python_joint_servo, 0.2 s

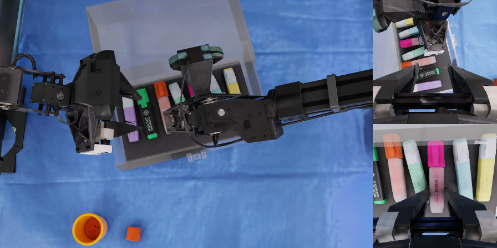R joints 1 30 4 -22 55 91, 39 -2 40, 31 9 -95, 23 -97 -1, 24. L joints -2 -23 48 9 22 -10, -1 110 179, 4 -67 -74, -100 -3 -3, 47. Camera -166 1 782, 23 3 -97, 1 -100 -3
right.servo_j([0.023, 0.527, 0.076, -0.377, 0.957, 1.590])
right.gripper.move(0.024)
left.servo_j([-0.039, -0.394, 0.836, 0.155, 0.377, -0.177])
left.gripper.move(0.047)

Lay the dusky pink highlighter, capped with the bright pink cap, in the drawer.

right.servo_j([0.008, 0.532, 0.094, -0.374, 0.948, 1.570])
right.gripper.move(0.000)
left.gripper.move(0.048)
